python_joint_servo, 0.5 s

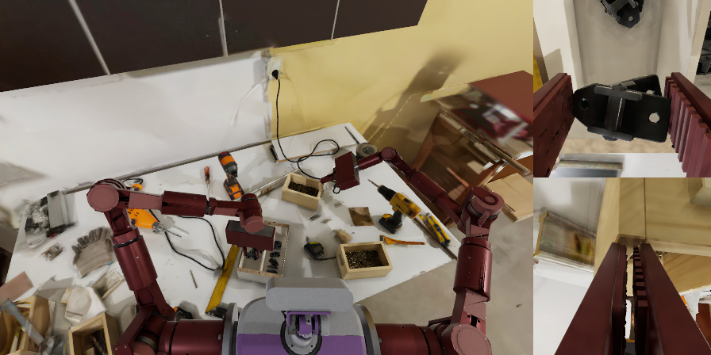R joints 6 62 -13 -53 146 65 107, 663 -174 104, 7 74 -67, -100 10 0, 2. L joints -51 74 25 -116 -140 69 -68, 303 137 111, -10 2 -99, -16 -99 0, 40. Camera -104 72 1037, 64 1 -77, 2 -100 0
right.servo_j([0.098, 1.084, -0.223, -0.918, 2.547, 1.135, 1.868])
right.gripper.move(0.002)
left.servo_j([-0.884, 1.298, 0.430, -2.021, -2.438, 1.204, -1.188])
left.gripper.move(0.040)

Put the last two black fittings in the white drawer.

right.servo_j([0.103, 1.086, -0.230, -0.922, 2.537, 1.136, 1.867])
right.gripper.move(0.003)
left.servo_j([-0.849, 1.325, 0.494, -2.070, -2.373, 1.105, -1.224])
left.gripper.move(0.000)
